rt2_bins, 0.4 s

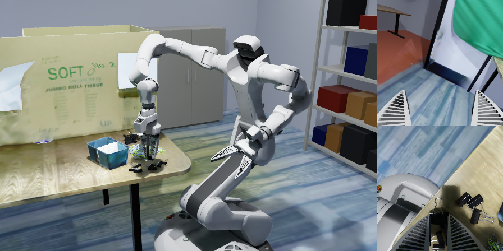R 318 -139 97, 0 0 -100, 45 -89 0, 29. L 212 266 156, 93 2 -38, 14 -94 30, 119. Base. Camera 1108 1216 816, -56 -75 -34, -80 60 0

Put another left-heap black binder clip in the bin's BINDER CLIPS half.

0 152 87 163 124 115 171 227 128 128 128 128 128 128 2 128 128 128
